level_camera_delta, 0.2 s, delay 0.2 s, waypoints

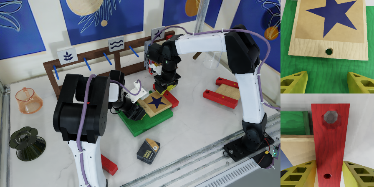R 119 638 660, -2 100 2, 84 0 55, 33. L -6 652 556, 52 78 35, 58 -2 -81, 51. Camera 693, 0 70 71, 100 0 0

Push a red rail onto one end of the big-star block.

R500500500500500499467 L454451490498465501505
